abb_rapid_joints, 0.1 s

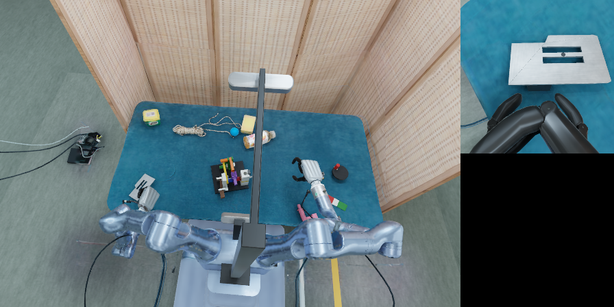R joints 7 -74 26 -107 -83 53 -16, 378 -240 188, 16 79 -59, 93 8 36, 53, tips -36 94 120, -52 134 137, -52 87 95, -55 85 65, -70 83 53. L joints -14 -96 36 -60 63 102 54, 240 467 41, 22 37 -90, 88 -48 2, 41, tips 23 97 120, 45 126 140, 38 76 82, 48 74 63, 62 70 51. Camera -155 32 1297, 47 2 -88, 8 -100 2
T_ROB_R: MoveAbsJ [7.4,-74.0,25.6,-106.8,-82.6,52.6,-16.1], vmax, fine, tool0;
T_ROB_R: g_MoveTo 53.1;
T_ROB_R: Set_thumb [-35.6,93.7,119.7];
T_ROB_R: Set_index [-52.4,134.0,136.8];
T_ROB_R: Set_middle [-52.5,86.9,95.0];
T_ROB_R: Set_ring [-55.1,84.7,64.8];
T_ROB_R: Set_little [-70.4,82.8,53.1];
T_ROB_L: MoveAbsJ [-13.7,-96.3,36.3,-60.3,63.0,101.9,54.3], vmax, fine, tool0;
T_ROB_L: g_MoveTo 41.1;
T_ROB_L: Set_thumb [23.5,96.8,120.5];
T_ROB_L: Set_index [44.8,126.2,139.7];
T_ROB_L: Set_middle [38.2,76.0,82.4];
T_ROB_L: Set_ring [48.3,74.5,63.3];
T_ROB_L: Set_little [62.4,70.0,51.2];

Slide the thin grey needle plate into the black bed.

T_ROB_R: g_MoveTo 57.9;
T_ROB_R: Set_thumb [-35.3,94.1,119.2];
T_ROB_R: Set_index [-52.4,133.6,136.7];
T_ROB_L: MoveAbsJ [-13.3,-97.3,36.0,-57.7,62.7,100.9,53.1], vmax, fine, tool0;
T_ROB_L: g_MoveTo 46.8;
T_ROB_L: Set_thumb [23.2,97.2,119.8];
T_ROB_L: Set_index [44.8,126.1,139.7];
T_ROB_L: Set_little [62.3,70.0,51.1];
